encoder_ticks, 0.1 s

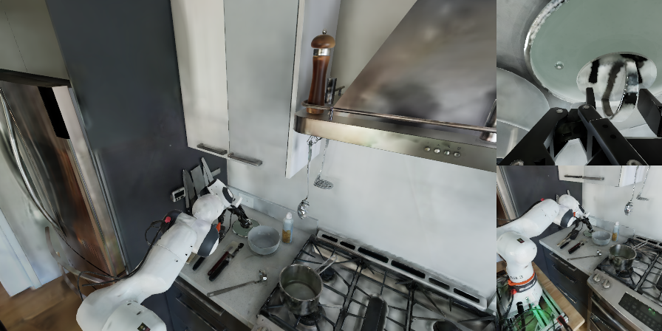R joints 16 70 24 -49 -64 119 94, 795 282 46, 42 -37 -83, 65 76 -1, 48. Camera -64 -490 988, 67 60 -44, 66 -75 0
2226,2849,2320,1488,1318,3407,3120,48

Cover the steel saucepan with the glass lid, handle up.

2222,2845,2323,1479,1321,3408,3121,8
